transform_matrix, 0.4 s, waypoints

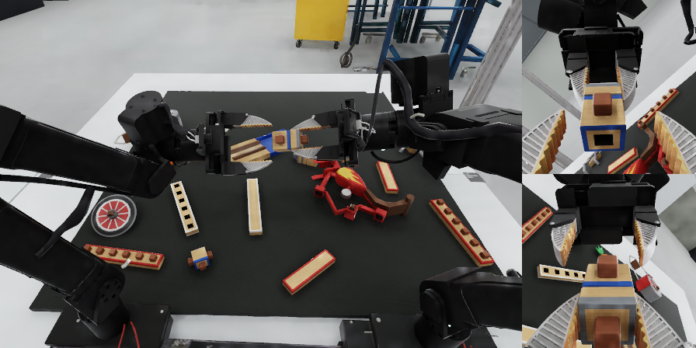R 207 -52 296, 17 95 -25, 71 6 70, 30. L 201 17 291, -6 -99 9, -69 -3 -72, 58. Camera -195 -3 566, 75 4 -66, 4 -100 -1
right matrix: -0.684 0.709 0.172 0.207 0.301 0.060 0.952 -0.052 0.664 0.703 -0.255 0.296; gripper: 0.030
left matrix: -0.720 -0.691 -0.061 0.201 0.109 -0.025 -0.994 0.017 0.686 -0.722 0.094 0.291; gripper: 0.058

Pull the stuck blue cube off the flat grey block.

right matrix: -0.682 0.711 0.173 0.207 0.304 0.060 0.951 -0.052 0.666 0.701 -0.256 0.296; gripper: 0.000
left matrix: -0.709 -0.705 -0.017 0.213 0.080 -0.056 -0.995 0.000 0.700 -0.707 0.096 0.285; gripper: 0.057
